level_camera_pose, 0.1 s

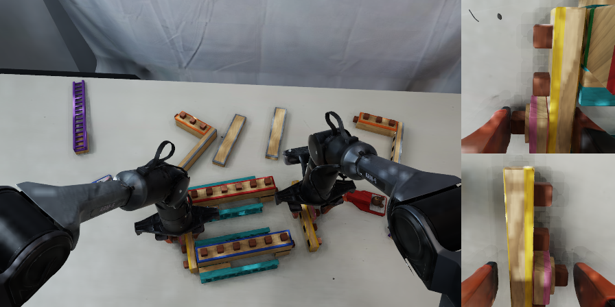R 173 727 339, 1 100 -7, 99 0 17, 55. L -103 736 284, 2 100 -2, 98 -1 20, 42. Camera 758, 0 83 55, 100 0 0
R543682335501600493599500517055 L474684321502600498598499520042

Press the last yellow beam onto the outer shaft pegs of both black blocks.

R544684333502600492599500517056 L474684321502600498598499520000
